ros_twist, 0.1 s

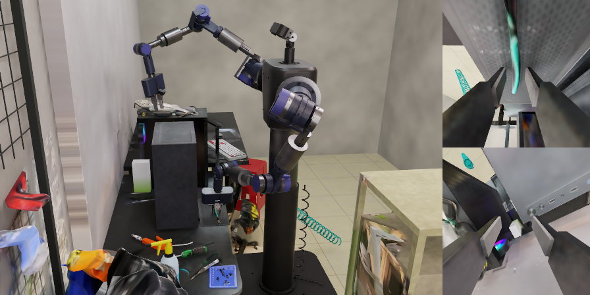R 532 -384 535, -17 0 -99, 49 87 -8, 44. L 250 -167 25, 1 -42 -91, 100 0 1, 27. Camera 431 1775 1091, -10 -93 -34, -99 11 0

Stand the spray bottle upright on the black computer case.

right_twist: {linear: {x: 0.000, y: 0.000, z: 0.000}, angular: {x: 0.00, y: 0.00, z: 0.00}}
right_gripper: {position: 0.045}
left_twist: {linear: {x: -0.008, y: 0.039, z: 0.130}, angular: {x: -0.04, y: 0.00, z: -0.01}}
left_gripper: {position: 0.027}
